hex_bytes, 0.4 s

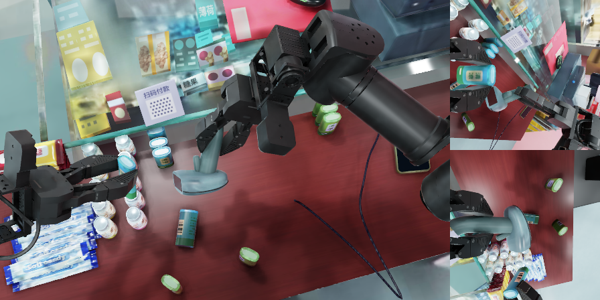R -23 816 324, -42 89 -19, -90 -43 -1, 34. L -179 786 264, 67 58 47, 70 -29 -66, 40. Camera 1014, 0 93 36, 100 0 0

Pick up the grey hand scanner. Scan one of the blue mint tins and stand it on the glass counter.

800800800800800800FFF8F95D585FA1695E7E0FFF
